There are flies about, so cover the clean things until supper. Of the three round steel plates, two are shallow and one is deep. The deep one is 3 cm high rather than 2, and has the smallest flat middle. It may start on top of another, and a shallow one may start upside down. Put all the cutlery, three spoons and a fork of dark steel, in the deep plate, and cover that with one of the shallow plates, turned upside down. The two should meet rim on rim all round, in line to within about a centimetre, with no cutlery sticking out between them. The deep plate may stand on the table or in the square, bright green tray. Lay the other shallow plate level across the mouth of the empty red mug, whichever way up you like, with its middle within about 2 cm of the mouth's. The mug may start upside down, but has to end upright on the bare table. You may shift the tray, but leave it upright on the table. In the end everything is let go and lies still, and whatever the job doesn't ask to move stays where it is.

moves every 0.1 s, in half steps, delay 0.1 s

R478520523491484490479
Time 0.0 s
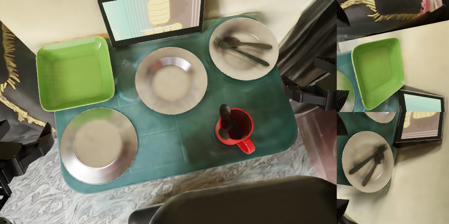C575 R575661325462558571588501547095e602647209 L417663294509559581600497491095e442650175

R458540546483470483478
R436556570476454474460
R421570582471444469460
R425570583471446469460
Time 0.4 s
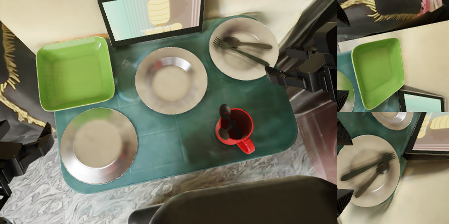C575 R565670335455573552574498567064e614642231 L417663294509559581600497491095e442650175

R434566578471450469474
R454546559480464476487
R475528540488478484495
R487514516495490493500
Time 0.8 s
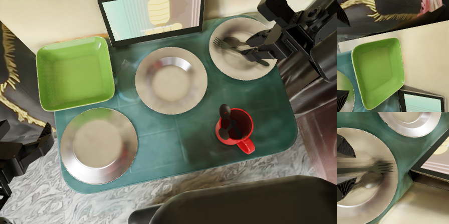C575 R553682349458588523549500587032e617629264 L417663294509559581600497491095e442650175

R499504508
hold
hold
hold
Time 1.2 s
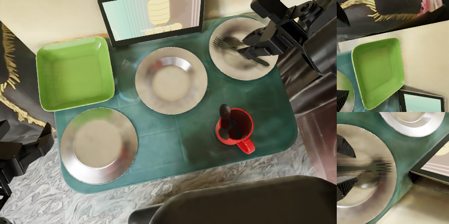C575 R552682349459588522548500588031e616627267 L417663294509559581600497491095e442650175

hold
R495516505
R488530510
R482538509500498500500
R482536509
R487530506498500500494
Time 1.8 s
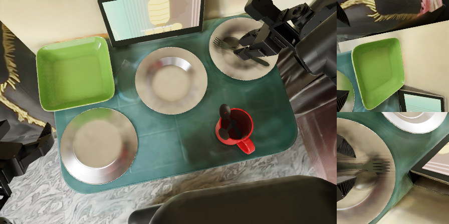C575 R550688351459588523547499588031e613629268 L417663294509559581600497491095e442650175

R489522502498500500494
R495510503500500500471
R498504502500500500473
R500500500500500500482
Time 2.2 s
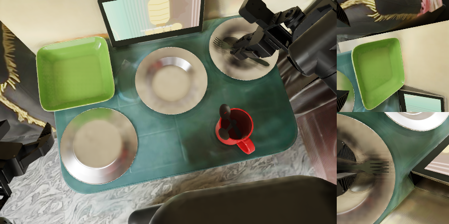C575 R549691352459589522547500588014e611630269 L417663294509559581600497491095e442650175

R498500500500500500492
R498500500500500500492
R498500500500500500492
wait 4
R500476500
R500452500
R481440495502498502492
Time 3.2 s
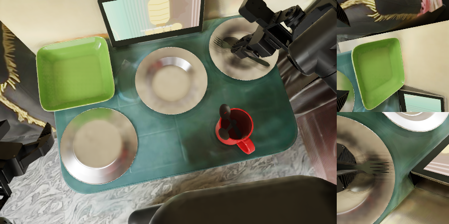C575 R549689352459589521547500588010e611630269 L417663294509559581600497491095e442650175

R462442486502496502492
R423466465500490502492
R395492450498484502492
R380506439496474501492
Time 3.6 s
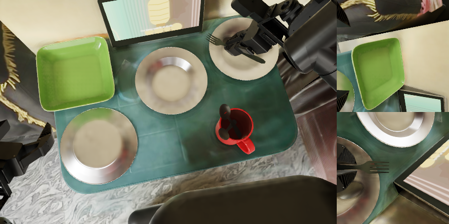C575 R535681345457588518542501591010e607629274 L417663294509559581600497491095e442650175

R386506442496470499492
R386504444496464499492
R386506442496460501492
R397506448496460501492
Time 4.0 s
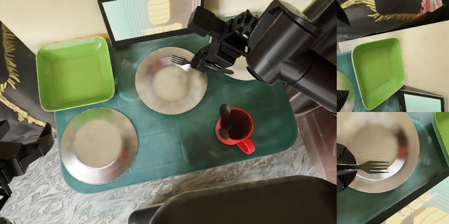C575 R514682335454589507522504598010e599630279 L417663294509559581600497491095e442650175

R405508452494458499492
R434506469496470499492
R460504483498480500492
R485502493498492498492
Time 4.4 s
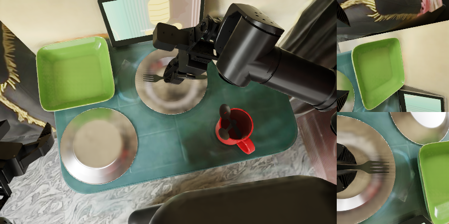C575 R497683326454588492497507600010e590628285 L417663294509559581600497491095e442650175

R494500499
hold
hold
hold
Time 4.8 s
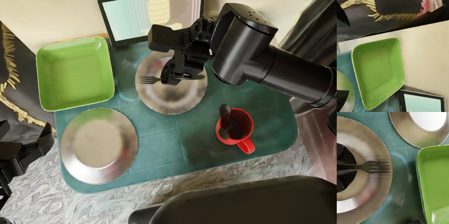C575 R496683326455589491495508600010e588627285 L417663294509559581600497491095e442650175

hold
R502512500
R502524500
R500524498500500500505
R500518498
R498510500500500502514
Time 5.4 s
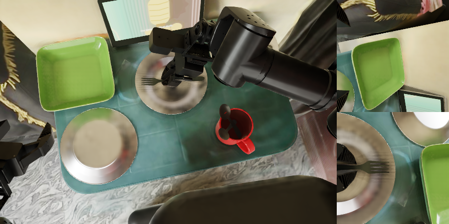C575 R496686326455589491495507600010e588628285 L417663294509559581600497491095e442650175

R500506500500500500512
R500502500500500500510
hold
hold
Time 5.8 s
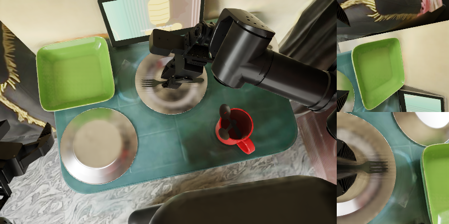C575 R496687326455589491495507600021e589628285 L417663294509559581600497491095e442650175

hold
R504476501
R508450501
R538452525502506502500
R569470546504512503500
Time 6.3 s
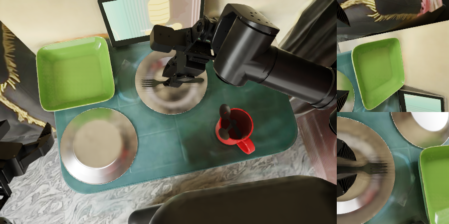C575 R499681327454589492496507600021e592627284 L417663294509559581600497491095e442650175

R600494559504530499507
R601502562506542499507
R605508562506550501508
R607508563506552501505
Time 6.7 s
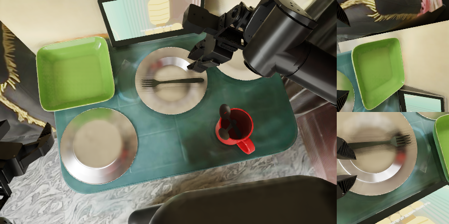C575 R517681339455589505519503598027e600627281 L417663294509559581600497491095e442650175

R602508558506542501500
R593506552504530501500
R569504538502518500500
R544502526502508500500
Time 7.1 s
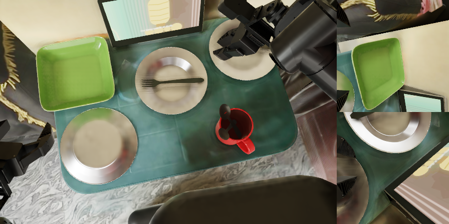C575 R536683350458589520544500590030e606630274 L417663294509559581600497491095e442650175

R518502511
R508502503
hold
hold
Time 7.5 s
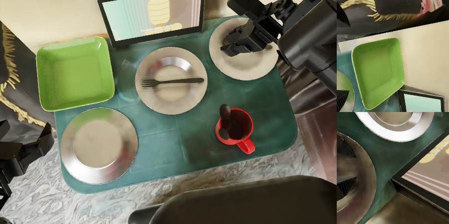C575 R540683352459588522545499589030e608629273 L417663294509559581600497491095e442650175

hold
R529504511500488502500
R558512520500476500500
R588522529499472496500
R586526529498468498500
R557534524500482498500
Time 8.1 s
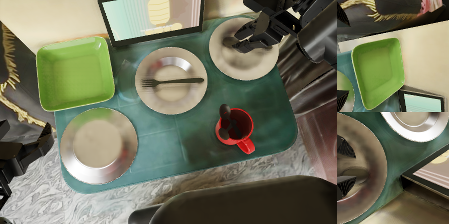C575 R550685356454588513528500596030e614624273 L417663294509559581600497491095e442650175

R518542515
R487538504500498500495
R488530502498498500495
R496516501500498498478
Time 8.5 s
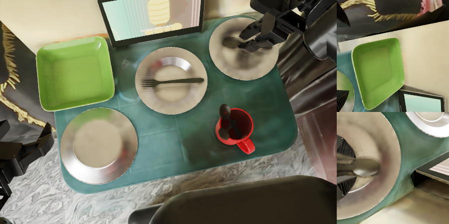C575 R554693359454588511523500597027e613624274 L417663294509559581600497491095e442650175

R498506500500500498480
R500502500500500498486
R500504498
R500504498
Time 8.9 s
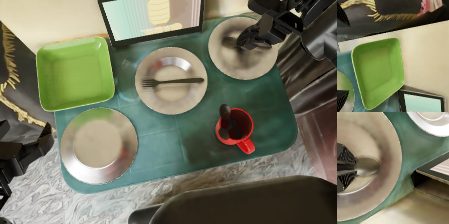C575 R554693359454588511523500597010e612624274 L417663294509559581600497491095e442650175

R500504498
R500504498
R500504498
R500504498
R500504498
R500504498
R500504498
R500504498
R500504498
R500504498
R500504498
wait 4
R500478498
R500454498
R475436494501494504500
R449432489503490507500
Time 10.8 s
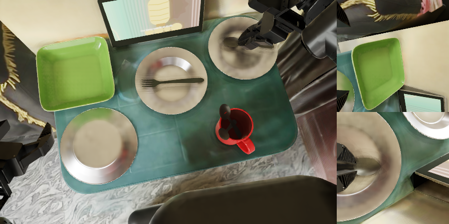C575 R553687358455589509522501598010e612624275 L417663294509559581600497491095e442650175

R409454473503482509500
R381472462504476511500
R368486452502476511500
R372484454501478508500
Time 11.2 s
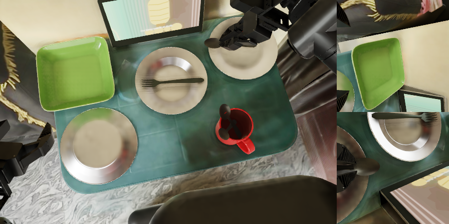C575 R535682351449586505510501599010e609625277 L417663294509559581600497491095e442650175

R369488456501480508500
R369492456503484507500
R381502458501488504500
R389506461501490504500
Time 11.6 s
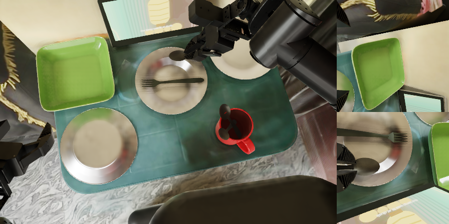C575 R509681342445584499498500600010e598629280 L417663294509559581600497491095e442650175

R423508475
R452508484
R480502497
R492498499
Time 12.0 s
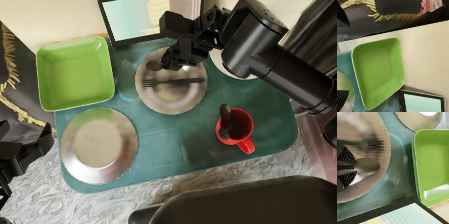C575 R495683337444583497495500600010e589632281 L417663294509559581600497491095e442650175

R499494504
R499494504
R499494504
R499494504
R499496504
R500496502
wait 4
R502512500500502502500
R502524500500506502500
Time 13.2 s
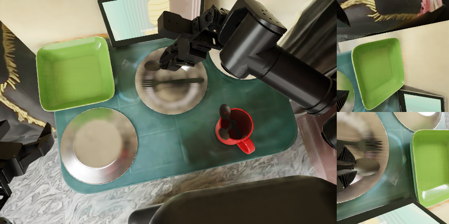C575 R495683337444583498495499600010e588633281 L417663294509559581600497491095e442650175

R503526496498504502504
R501520496
R500512500498500500520
R500508498498502500519
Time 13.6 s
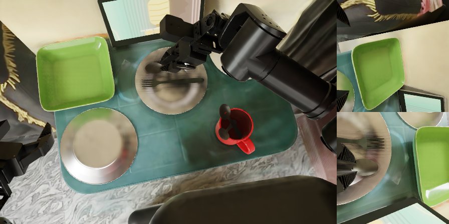C575 R495686337443582498497500600014e588634279 L417663294509559581600497491095e442650175

R498504498500500500514
R501504496500500500506
R500504498
R500504498
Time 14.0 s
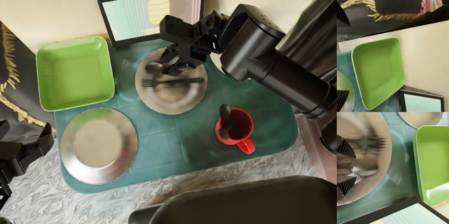C575 R495687337443582498497500600030e588634279 L417663294509559581600497491095e440649175

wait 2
R506474499 L531500497491518505500
R512448500 L562500494484534512500
R551438496503516505500 L599496492477552518488
R589446491507532509500 L623498490472564522488
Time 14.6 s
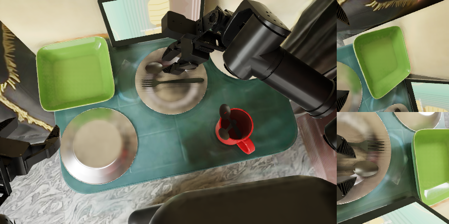C575 R498681337443582500499500600030e591634278 L425664293518566573597500476094e431646178

R617464479506544513500 L631494492474564524482
R622466476508548515500 L632494490475562526487
R628470473508552515500 L629492491485562520485
R576480482504530511500 L571492498489528516490
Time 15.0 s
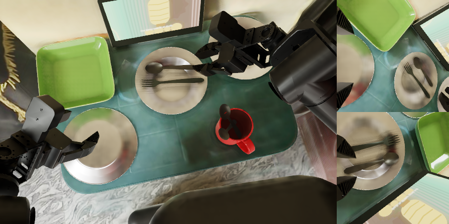C575 R524673334440575526535496593030e607640258 L455664289536582544572506430074e405634197

R578482483504532511500 L571492500485522520494e420376673
R606472483508546513500 L598488498481526527490e451366731
R632470475508554515500 L636478488474538532492e491360782
R634470476508554515500 L658472480471540538486e530340807
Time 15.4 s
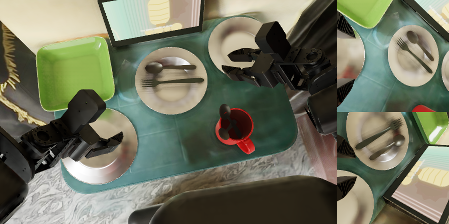C575 R540669331442569543557496582030e610645238 L466666290538585537564505424064e398626215

R635472478508554515500 L668466475470540544490e573322818
R627474479508550513500 L668466475471532550491e611308808
R619474479508546512500 L656474479472524556495e647302784
R585480486505530507500 L638488487476510559500e673312740
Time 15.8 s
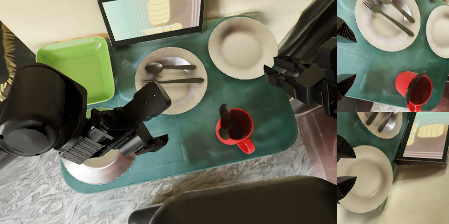C575 R566663327455561566583500556030e602649213 L496662286542588521548497413052e406615247

R554488491503518505500 L624502498483498556500e687342681
R523492498502508502500 L608508508491488541500e668392613
R506496499e513494496 L596506508499486520500
Re520492499 L569502501499488506500
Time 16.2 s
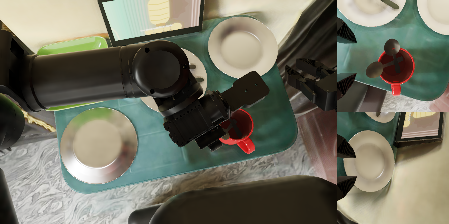C575 R575661325461558571589502546030e597649206 L522661284518598510550500414050e435592277

R504498499 L547500500500492502500
L518500503
L506500501
hold
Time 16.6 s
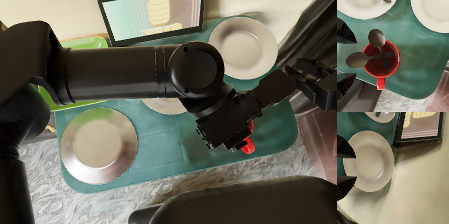C575 R575661325462558572589501546030e600648206 L530661284516598510554500416050e444591280

hold
hold
hold
L504514499503486505500
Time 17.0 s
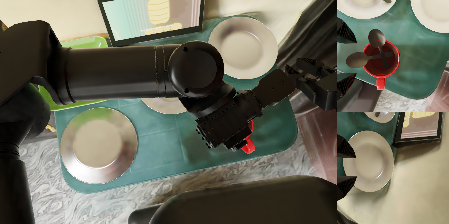C575 R575661325462558572589502546030e600648206 L530661284516598510554500416050e444591280

L509528495509472508500
L508540487505480505500
L506546489500492502500e514502502
L504538499500496502495e512490504
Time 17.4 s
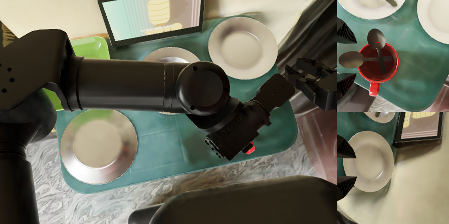C575 R575661325462558572589501546030e600648206 L532667284511598516565505425050e446593280

L499524506502498502495
L500512502500500500460
L500506500500500500462
L500502498500500500472
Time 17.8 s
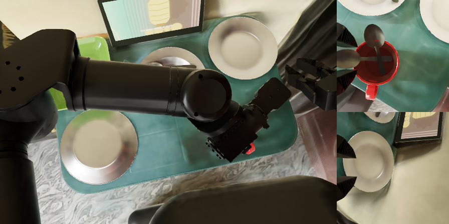C575 R575661325462558572589501546030e600648206 L532671284510598517566506425030e447592280

L500502498500500500487
L500502498500500500487
L500502498500500500487
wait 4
L493490493
L488478486
L476450474
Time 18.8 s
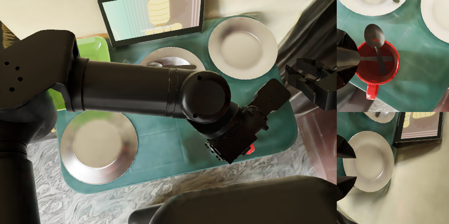C575 R575661325462558572589501546030e600648206 L531669282510598517566506426023e445590280

L467430468
L467412468e462416496
L469402468e465396490
L460418510509516485490
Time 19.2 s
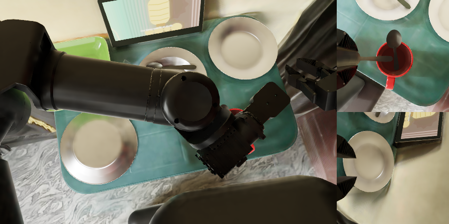C575 R575661325462558572589501546030e600648206 L525656276510598515567505426023e438584279

L457444541513528470490
L451480573515534458490
L467500549509524469490
L472510544507520473490
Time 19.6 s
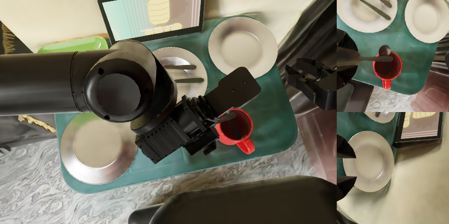C575 R575661325462558572589501546030e600648206 L517648285534592520551500414023e420583271

L479508541506522475490
L452530569509524469490
L461534577510526465490
L453538565509526469490e431548413
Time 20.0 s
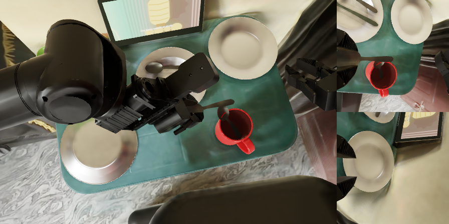C575 R575661325462558572589501546030e600648206 L512652297556581518535496407023e407597259

L438554577512532467490e440542413
L428574589512536467490e460550426
L421598594509532471490e491560458
L419610594506524477490e520566489
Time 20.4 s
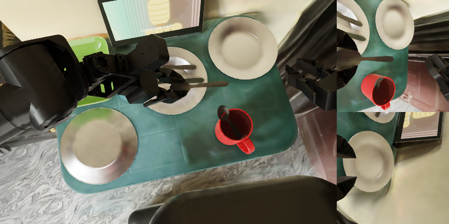C575 R575661325462558572589501546030e600648206 L503661314576565510513500401023e401606249

L433600586501512484490
L450580583500508488490
L461554562501502494490
L471538542
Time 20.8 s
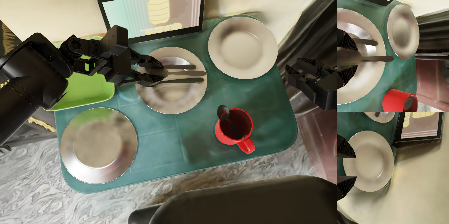C575 R575661325462558572589501546030e600648206 L493676328582558504505500400023e407615251

L489512518
L497502508
L499496504
L499496504
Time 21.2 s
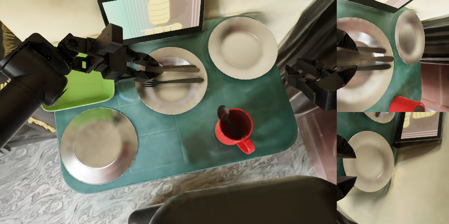C575 R575661325462558572589501546030e600648206 L490680331582558505506500400023e410617253

L500496502
L500496502
L500496502
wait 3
L496510501499498504490
L492524501498496510490
L494524499499498508490
L498516500
L500510502500500500514
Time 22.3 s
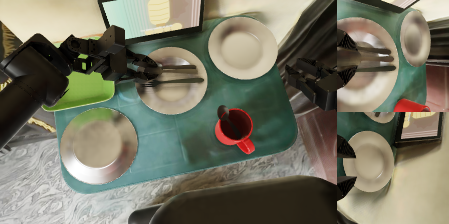C575 R575661325462558572589501546030e600648206 L490683332579561506507500400023e410617253

L500510498500500500513
L501506496500500500511
L500506498500500502505
L500504498
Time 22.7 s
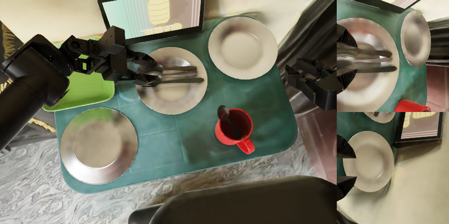C575 R575661325462558572589501546030e600648206 L490684332580560506507500400035e410618253

L498504498
hold
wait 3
R475504480509486508505 L492474501
R450506457518472515505 L484448499
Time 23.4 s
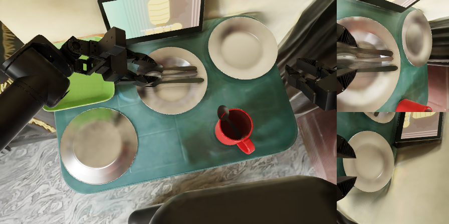C575 R574660325459556572587501548031e599647204 L489684331579561505507499400035e409617252

R433524430519464521512 L454422486502482498500
R418526417522458524510e512436405 L428416468502466498500
R412530410519462521514e527436425 L400438445500450498500
R414532409513468516510 L399458435501442496500
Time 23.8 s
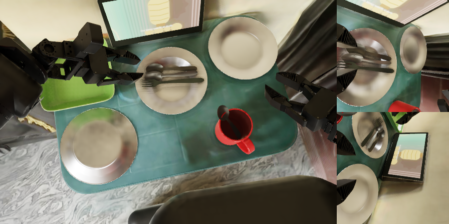C575 R558661312434536566571502571042e598639187 L477670328577560521526501404035e397609239

R411526416510474514507 L391482423496436497500e439448344
R418522423506482511500e517464472 L393484425496434497500e458436351
R440514445503490507500e535464484 L391492425498434498500
R460514459500494502500 L391494425498434498500
